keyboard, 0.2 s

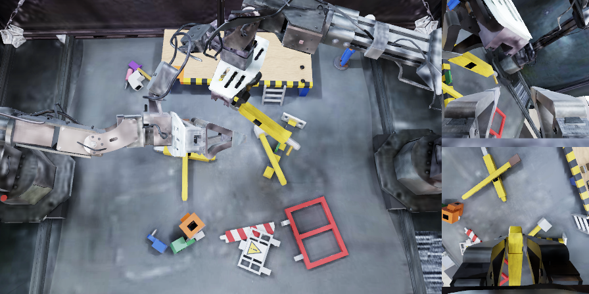R 34 573 282, -7 98 -18, 49 19 85, 16. L 27 504 185, 94 29 17, 33 -81 -48, 36. Camera 787, 0 95 31, 100 0 0

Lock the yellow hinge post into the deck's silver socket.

R> x16 L> d1 f7 w7 k1 q8 l2 x1
